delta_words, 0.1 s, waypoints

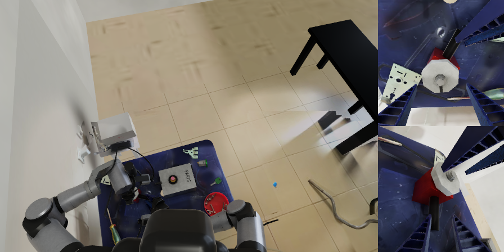R -196 1199 214, -73 40 56, 14 -71 69, 35. L -270 1156 238, 1 100 0, 29 0 -96, 83. Camera 1272, 1 89 46, 100 -1 0

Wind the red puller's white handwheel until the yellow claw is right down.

R left 1 down 13 away 2 tipaway 0 open 1 L left 1 down 9 away 1 tipaway 0 open 1
